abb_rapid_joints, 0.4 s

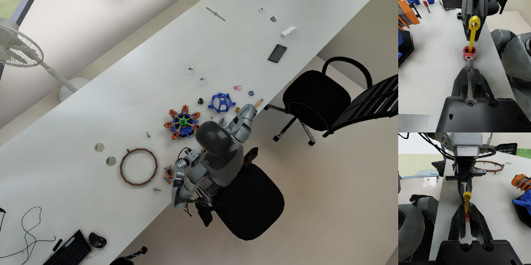R joints -43 -60 100 -10 22 -36 -4, 103 -7 53, 12 95 -28, 99 -13 0, 5. L joints 0 56 -31 -26 -7 7 -49, 108 43 20, -6 -80 -59, -100 7 1, 6. Camera -76 196 1235, 23 -20 -95, -68 -74 -1
T_ROB_R: MoveAbsJ [-42.6,-59.8,100.2,-9.5,22.3,-36.1,-3.9], vmax, fine, tool0;
T_ROB_R: g_MoveTo 5.2;
T_ROB_L: MoveAbsJ [-0.2,56.0,-31.5,-25.9,-6.7,6.5,-49.0], vmax, fine, tool0;
T_ROB_L: g_MoveTo 5.9;

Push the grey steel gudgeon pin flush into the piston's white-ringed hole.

T_ROB_R: g_MoveTo 0.0;
T_ROB_L: MoveAbsJ [-0.9,55.3,-32.1,-26.7,-6.3,8.0,-48.8], vmax, fine, tool0;
T_ROB_L: g_MoveTo 0.0;
